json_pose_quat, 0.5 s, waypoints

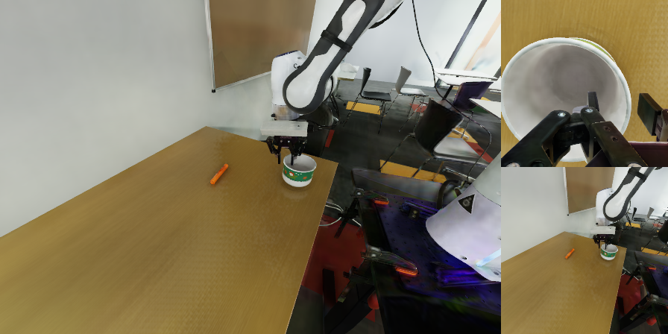R 444 -207 85, -13 1 -99, 99 -7 -13, 40. Camera 422 396 480, 20 -78 -59, -96 -27 3
{"arm": {"position": [0.444, -0.207, 0.085], "rotation": [0.049, -0.729, -0.681, 0.045], "gripper": 0.040}}

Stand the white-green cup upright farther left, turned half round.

{"arm": {"position": [0.448, -0.208, 0.077], "rotation": [0.051, -0.729, -0.681, 0.049], "gripper": 0.000}}
